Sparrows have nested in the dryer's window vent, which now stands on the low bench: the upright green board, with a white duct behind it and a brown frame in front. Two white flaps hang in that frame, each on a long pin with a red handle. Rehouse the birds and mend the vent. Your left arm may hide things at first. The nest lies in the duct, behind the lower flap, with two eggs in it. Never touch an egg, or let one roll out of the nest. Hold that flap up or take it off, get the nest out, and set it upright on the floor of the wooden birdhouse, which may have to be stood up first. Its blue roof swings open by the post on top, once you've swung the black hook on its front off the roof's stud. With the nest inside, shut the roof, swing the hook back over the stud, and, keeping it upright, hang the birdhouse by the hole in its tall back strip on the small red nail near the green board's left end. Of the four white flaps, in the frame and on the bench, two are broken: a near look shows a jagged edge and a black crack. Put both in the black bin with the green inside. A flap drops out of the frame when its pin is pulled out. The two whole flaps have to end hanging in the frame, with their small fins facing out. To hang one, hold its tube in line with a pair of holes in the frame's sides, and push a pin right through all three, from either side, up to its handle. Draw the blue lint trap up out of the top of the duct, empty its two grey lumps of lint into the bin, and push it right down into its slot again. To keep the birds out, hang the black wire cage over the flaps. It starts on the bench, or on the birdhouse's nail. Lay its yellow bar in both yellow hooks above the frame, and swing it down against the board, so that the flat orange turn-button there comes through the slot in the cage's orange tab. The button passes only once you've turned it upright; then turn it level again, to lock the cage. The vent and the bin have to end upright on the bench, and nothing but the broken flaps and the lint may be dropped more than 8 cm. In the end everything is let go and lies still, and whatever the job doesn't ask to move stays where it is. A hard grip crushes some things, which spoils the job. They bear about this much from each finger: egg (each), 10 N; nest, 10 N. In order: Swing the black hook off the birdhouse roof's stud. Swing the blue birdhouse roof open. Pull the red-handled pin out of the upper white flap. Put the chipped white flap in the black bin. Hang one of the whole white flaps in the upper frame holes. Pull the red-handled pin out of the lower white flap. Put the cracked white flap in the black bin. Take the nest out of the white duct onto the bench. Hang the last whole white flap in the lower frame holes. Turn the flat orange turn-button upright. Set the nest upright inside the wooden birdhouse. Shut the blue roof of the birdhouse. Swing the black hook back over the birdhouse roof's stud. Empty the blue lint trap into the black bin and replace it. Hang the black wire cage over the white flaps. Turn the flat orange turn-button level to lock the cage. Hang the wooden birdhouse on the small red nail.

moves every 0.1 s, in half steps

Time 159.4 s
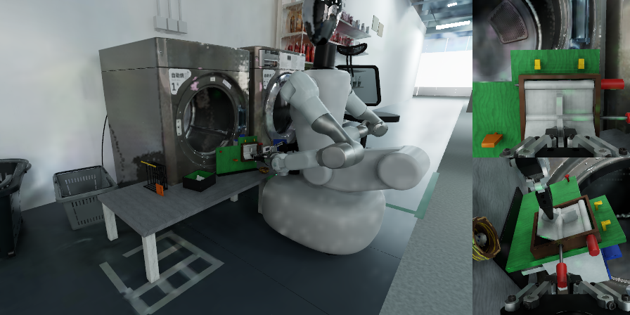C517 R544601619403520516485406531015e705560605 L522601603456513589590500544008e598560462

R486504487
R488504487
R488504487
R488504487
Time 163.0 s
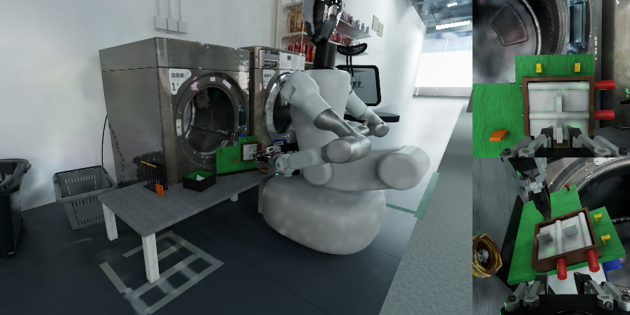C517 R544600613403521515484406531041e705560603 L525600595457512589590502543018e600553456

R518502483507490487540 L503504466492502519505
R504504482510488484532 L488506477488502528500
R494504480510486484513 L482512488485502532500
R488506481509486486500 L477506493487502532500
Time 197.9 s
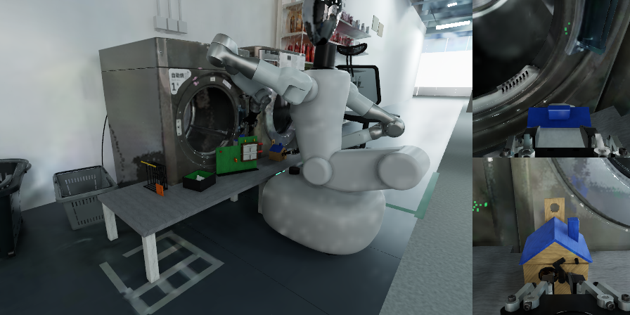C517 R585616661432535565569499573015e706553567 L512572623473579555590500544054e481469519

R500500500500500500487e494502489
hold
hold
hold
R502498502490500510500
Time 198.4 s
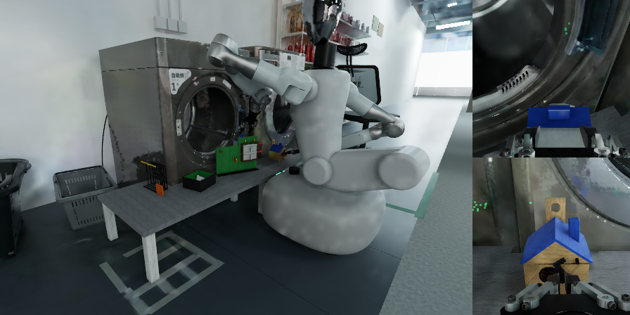C517 R585616661432534564569502572009e705553566 L512572623473579555590500544054e481469519

R502496502479500520500
R504496503477500522500
R505496503477498520500
R505496505479498520500
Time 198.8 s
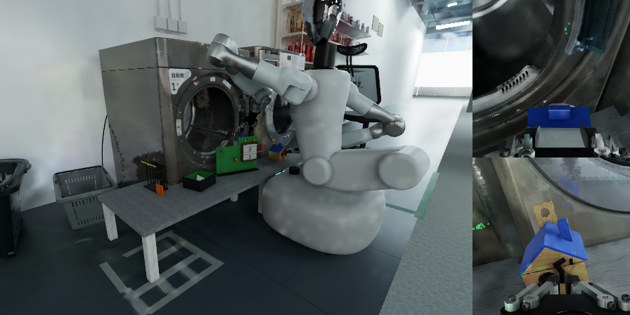C517 R585615662427534559568523570009e706552567 L512572623473579555590500544054e481469519

R505498505479498522500
R505498505477500522500
R505498505477500522500
R505498505477500522500
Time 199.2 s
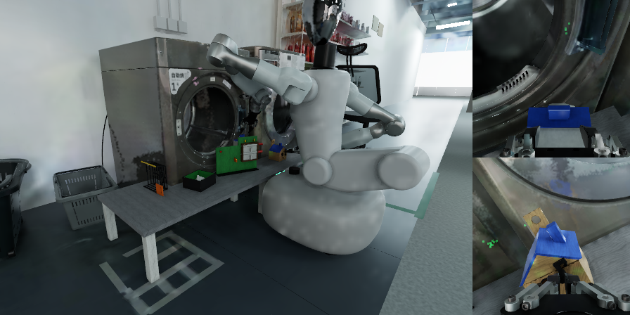C517 R586614662421530553561549563009e707551569 L512572623473579555590500544054e481469519

R507498508479498522500
R505498507479498522500
R505500507477500520500
R503500505487500512514
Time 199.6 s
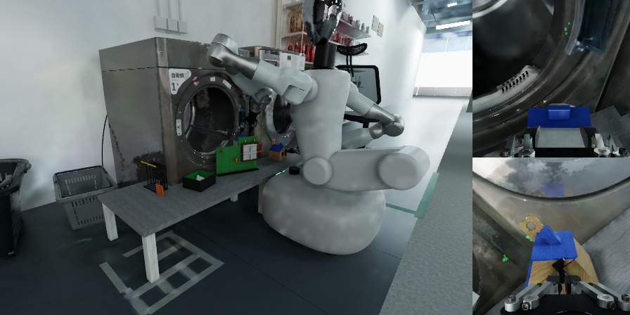C517 R587614663417526549552566554011e708552571 L512572623473579555590500544054e481469519

R502500502498498502514
R500500502500498500511
R500496502
hold
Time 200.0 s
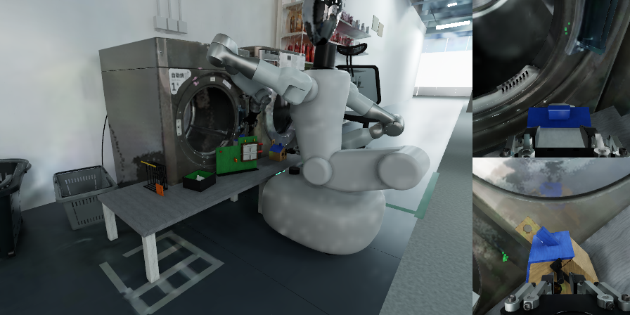C517 R587614663416526548551567554022e708551571 L512572623473579555590500544054e481470520

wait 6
R512496492 L492510519
R521494486 L485520534
R525494487 L485526534
R516494493 L494520519
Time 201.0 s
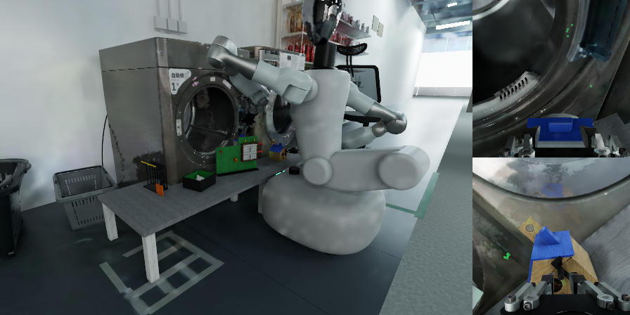C517 R591613661416526547551567554023e710548570 L509575629473579555590500544054e480471523

R516494493 L496520511
R519494490 L498520512e493518513
R519496490 L496520509
R514496493 L500518508
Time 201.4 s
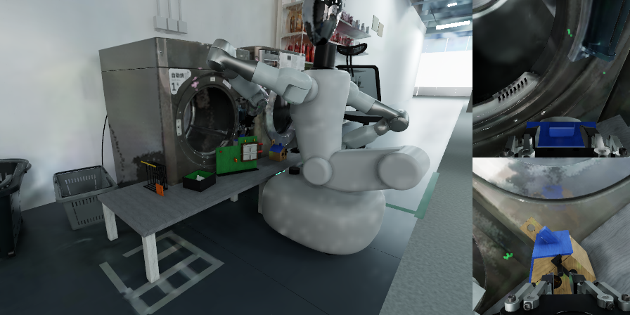C517 R594612660416526547551567554023e711545568 L507577631473579555590500544054e480473526

R514496493 L500514508
R509496496 L501510506
R504498499 L501510506
L500514508
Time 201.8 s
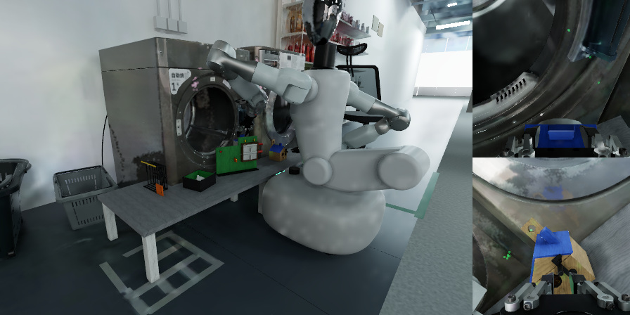C517 R595611659416526547551567554023e711543567 L507579632473579555590500544054e479474527

L501514506
L502510502500500500460
L502506500500500500460
L502504498500500500460
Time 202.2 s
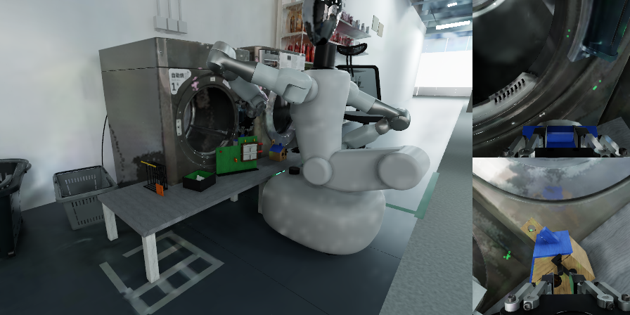C517 R595611659416526548551567554023e711543567 L507580633473579555590500544034e479475529

L502504498498500500467
L503504496498502500467
L503504496500502500467
L501504496
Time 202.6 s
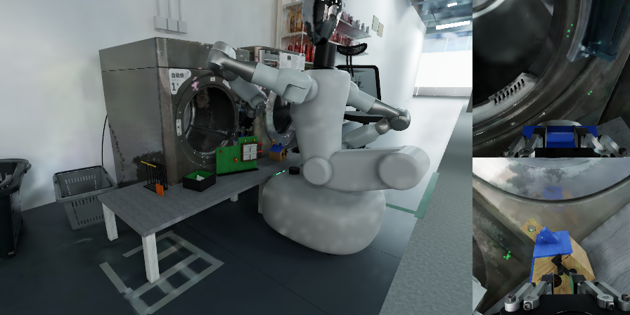C517 R595611659416526548551567554023e711543567 L507580633473578556590500544034e479475529

L500504498
L500504498
L500504498
L500504498
L500504498
L500504498
L500504498
R503494505509490498507 L500484498
R508486512518480493507 L500464498
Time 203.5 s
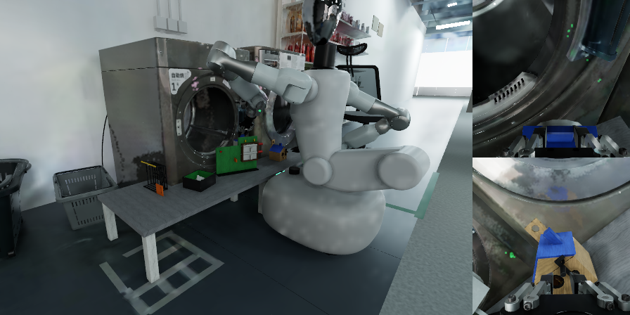C517 R595610659415525546550566556024e711543568 L507580633473579555590500544034e479475528

R513486517522474490505 L500448500
R511484517524472491500 L498444502
R512486519522472490500 L498444502
R512484519522472490500 L497442504e502490472
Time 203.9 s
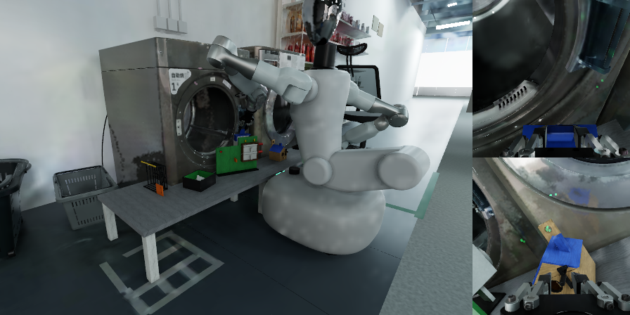C517 R598606662408523531539551577029e716540580 L507570632474580555590500543034e481470523

R510484520525472489500 L497440505e501494474
R510486519522472490500 L497442505
R510484519522472490500 L497442505
R510484520524474491500 L495440505
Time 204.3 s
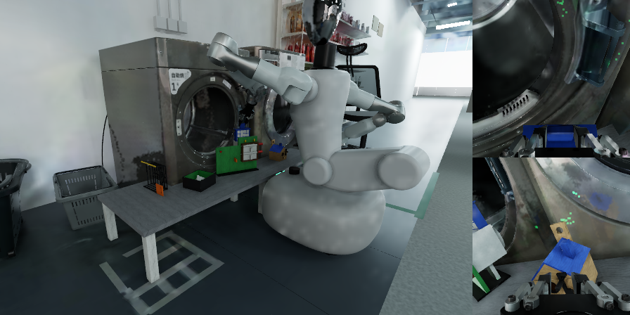C517 R600602664405525516525535590029e718537591 L507561632474580554590500543034e481468519

R510482522524472491500 L494440507e501496476
R510482522522472490500 L492440507e499502475
R510482522524472491500 L480454488506496501490
R510482520524472491500 L466466468507494504490
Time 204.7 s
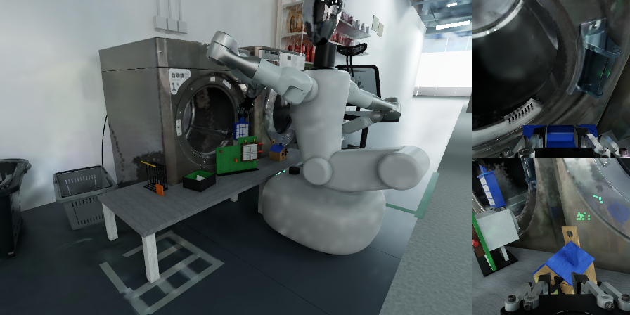C517 R602599667404529501507519598029e719534602 L505552631472578556590500544034e481469512

R510482522522474490500 L458474455509494504490
R508480522524474491500 L453482449509494504490e496544409
R508480522524472493500e495472562 L454486447509492504490e499554406
R510480522522472492500e495470564 L454490446510492502490
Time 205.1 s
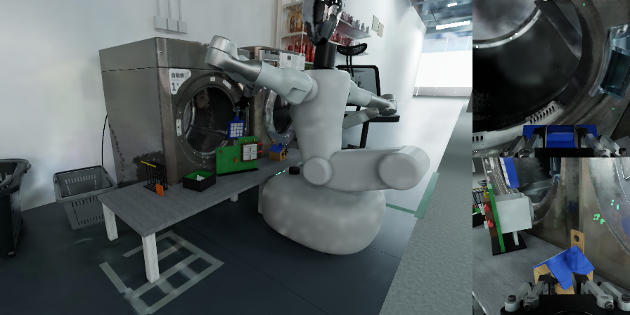C517 R604595671407535488488502599029e719530612 L497549621467574559588502547034e482476496

R507492516514484493500 L458494444508496500490
R502500509505496497500 L456494444508496500490
L451492441510498502490
L452494437512500502490
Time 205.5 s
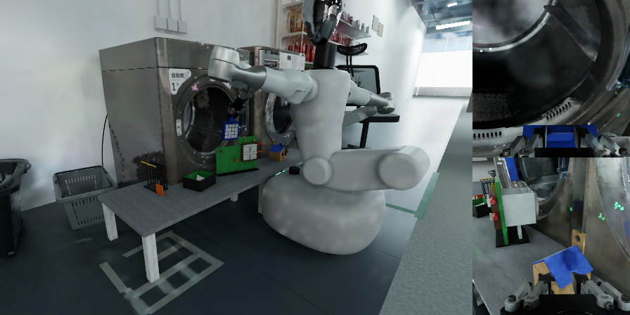C517 R605594672408537486484499599029e718528616 L490549610467571563589502545034e486487477

L461494451510496500490
L464496450510498500490
L460498445510506502490
L462500447508502500490
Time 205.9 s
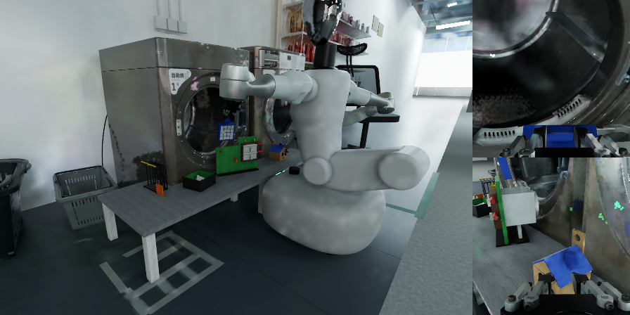C517 R605594672408537486484499599029e718528616 L485550602468567567591501542034e495501461

L456500444511500498490
L457502440510506500490
L457504442508502500490
L464542427501504496490e588502439
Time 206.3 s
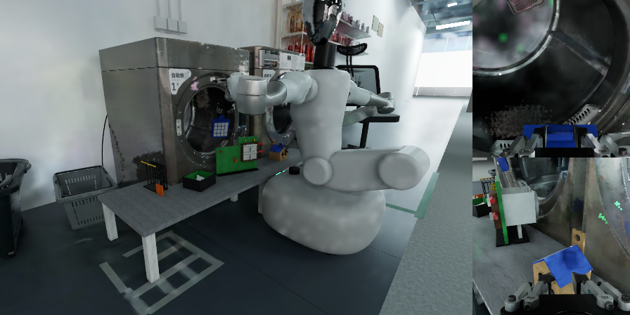C517 R605594672408538485484499599029e718528616 L477545593471559575594501535034e512511447

L466554417499506494490
L463534431501502496490
L456516436504502499490
L458508436508506502490e563472470
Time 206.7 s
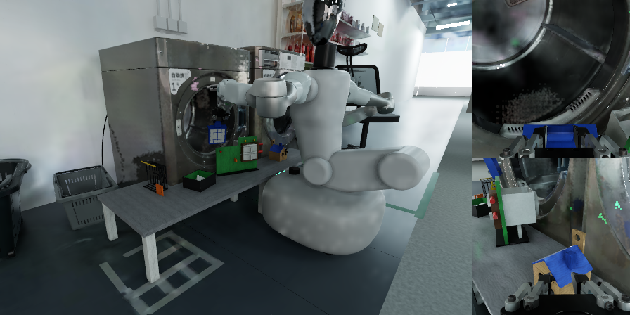C517 R605594672408538485484499599029e718528616 L471550582477557579596500528034e525511439

L457508440506502501490e550462476
L465534433500502498490
L465532431502506498490
L464522439502502500490
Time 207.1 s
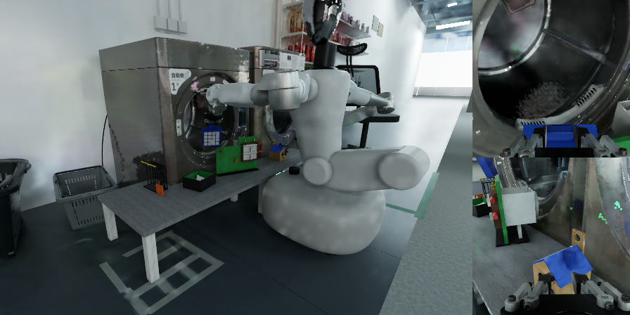C517 R605594672408538485484499599029e718528616 L465553570481554582597500523034e533506435

L463522443502500500490e522476492
L467526444504502501490e518474493
L468532446
L472536449
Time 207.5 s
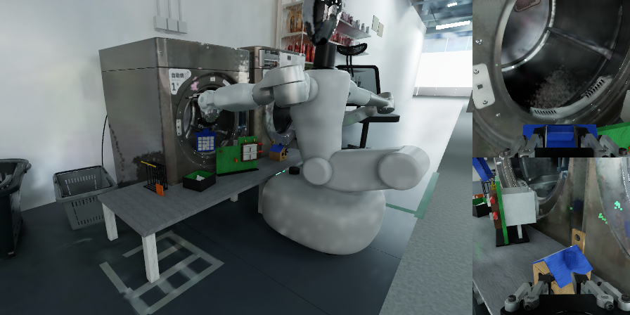C517 R605594672408538485484499599029e718528616 L459558561481552583598500522034e536503434

L472536449
L474532456
L476534456500494500490
L475540454500494500490
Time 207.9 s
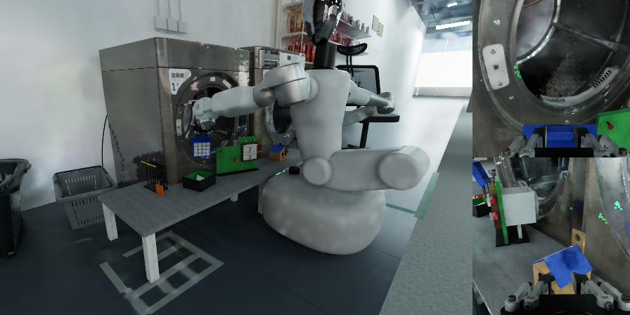C517 R605594672408538485484499599029e718528616 L454565552480552583597500523034e537502434

L478536459498494500490
L477534463498494500490
L480534461
L480536461498496500490
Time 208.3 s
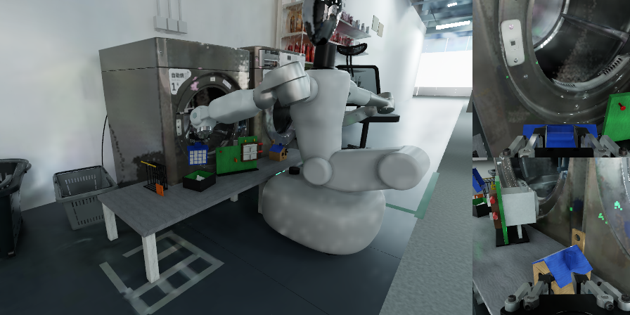C517 R605594672408538485484499599029e718528616 L450572544477553582596500527034e538502434

L486520479e496488501
L491514486e493488503
L491516484500498500490
L490520481
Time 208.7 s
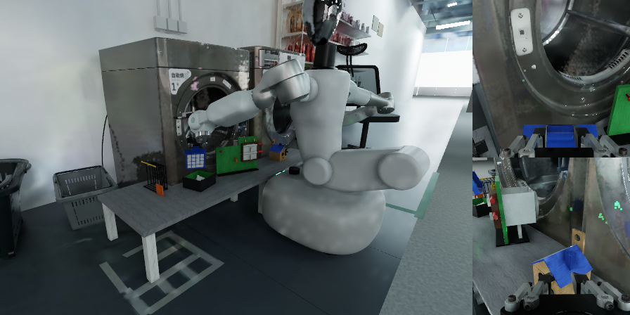C517 R605594672408538485484499599029e718528616 L448576541476553581596501528034e537501434

L493516484
L492510488
L494508491500498500490
L493508492
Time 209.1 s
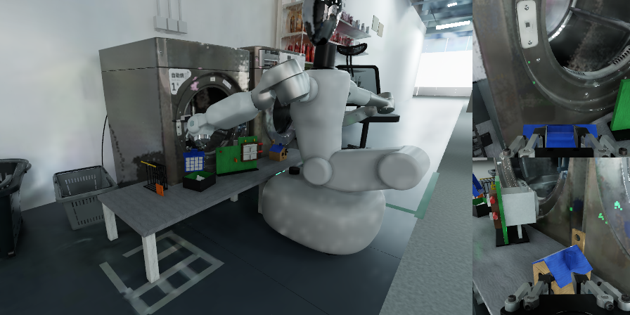C517 R605594672408538485484499599029e718528616 L447578538475553581596500529034e536501434

L494508491
L494508491
L496504497
hold
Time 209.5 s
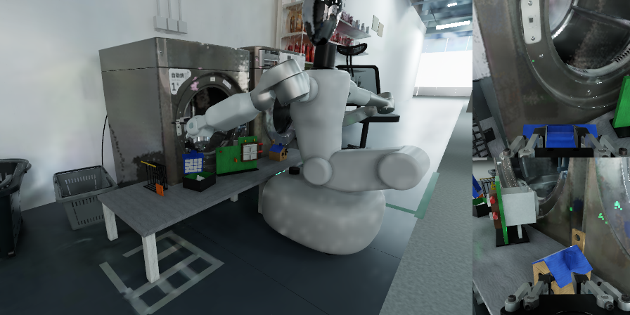C517 R605594672408538485484499599029e718528616 L446579537475553581596500529034e537500434

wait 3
L509498504495506513490
L517496508488510528490
L525492509487512532490
L527492510489514532490
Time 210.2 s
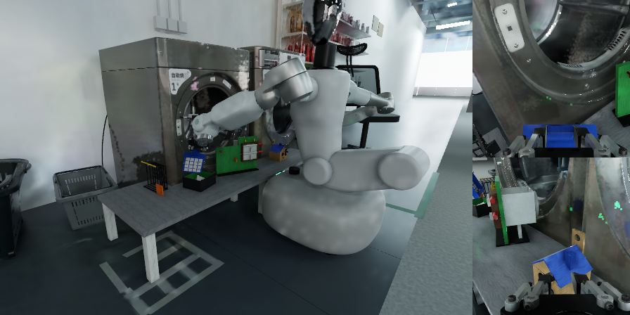C517 R605594672408538485484499599029e718528616 L449579539472554579596518522034e539500434

L525494507490512531490
L525494507488512530490
L527496508487512532490
L525496507487512532490
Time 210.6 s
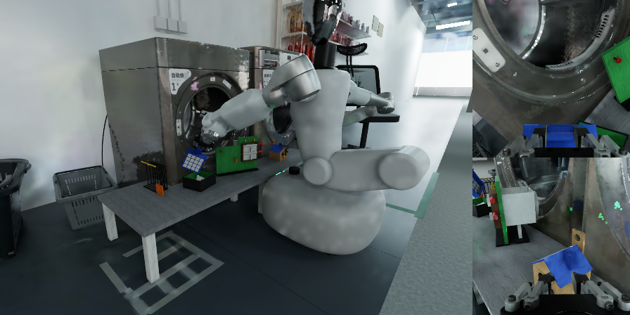C517 R605594672408538485484499599029e718528616 L453578541465554577589545508034e544498432

L527502506488512530490e519480498
L526504503490514531490e515478499
L530512502488514530490
L527514499488512530490
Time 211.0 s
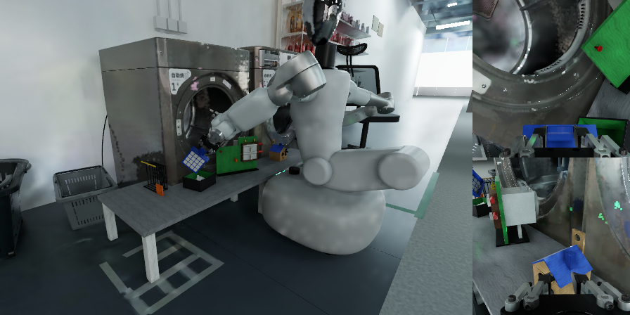C517 R605594672408538485484499599029e718528616 L458579542460552576575566495034e547495432

L528510504488512530490
L526508503488512530490
L525508505490512531490
L522510503490512531490
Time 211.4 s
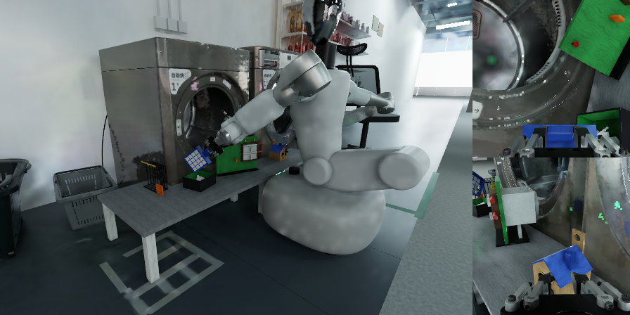C517 R605594672408538485484499599029e718528616 L463581543456549575557580481034e550494432

L520512500488512530490e500488502
L516512499487512532490e496488501
L523522499488514530490
L520522500488514530490
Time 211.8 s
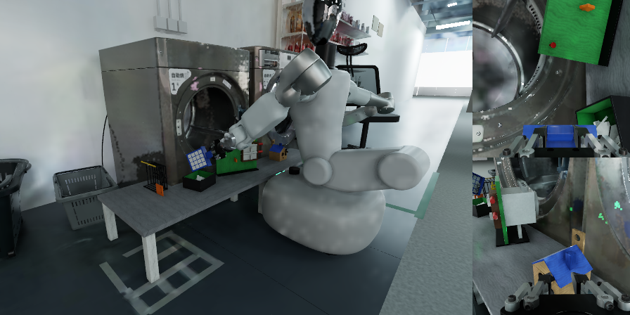C517 R605594672408538485484499599029e718528616 L466584542452545575533589468034e550493432

L516520499488514530490
L515516499490514531490
L513518499489512532490
L513518499489512532490e470498506
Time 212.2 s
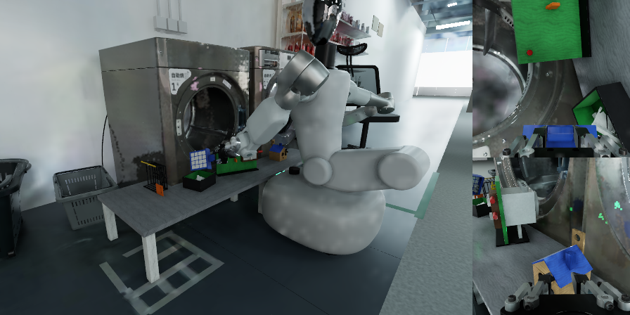C517 R605594672408538485484499599029e718528616 L469588542449540576508590458034e547494432

L510518500490514531490e464498507
L513528497486514530490
L509528494486514530490
L507524497488516530490
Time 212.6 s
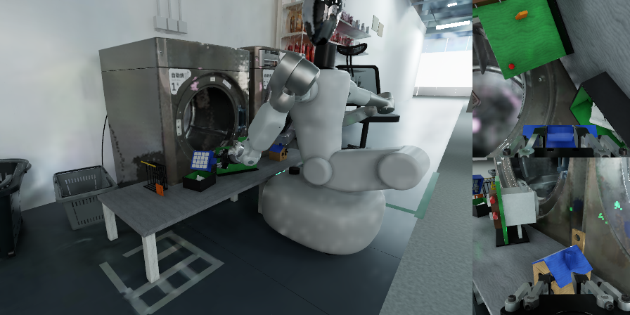C517 R605594672408538485484499599029e718528616 L471593540448536578483585450034e541494433

L501520496490514531490
L500516498493510525490
L500512500494508521490e470508508
L502510502494510519490e474508507
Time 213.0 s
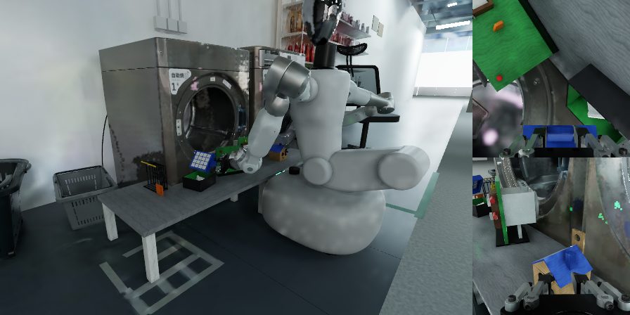C517 R605594672408538485484499599029e718528616 L471596539448531579464576446034e536496435

L506514501492510517490
L500512498494508519490
L500506502495506515490
L499502504498504508490e511514496
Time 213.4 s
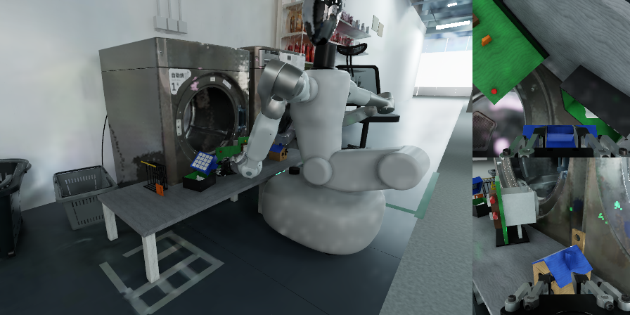C517 R605594672408538485484499599029e718528616 L473599539449530581454570445034e533498436

L499498504e516512493
L490492500
L493492503
L498496502
